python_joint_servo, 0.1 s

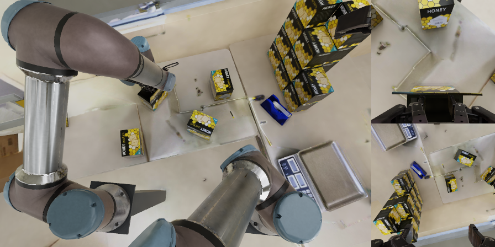R joints 44 -127 112 -93 -70 -42, 366 -357 841, 46 -1 -89, 7 100 2, 88. L joints 74 -35 102 -153 -96 -73, 579 174 208, -10 -6 -99, -80 60 5, 40. Camera 66 -21 1192, 30 4 -95, 1 -100 -3
right.servo_j([0.771, -2.211, 1.946, -1.631, -1.218, -0.730])
right.gripper.move(0.088)
left.servo_j([1.296, -0.604, 1.784, -2.672, -1.673, -1.267])
left.gripper.move(0.040)

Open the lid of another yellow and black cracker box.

left.servo_j([1.293, -0.614, 1.791, -2.671, -1.674, -1.272])
left.gripper.move(0.039)
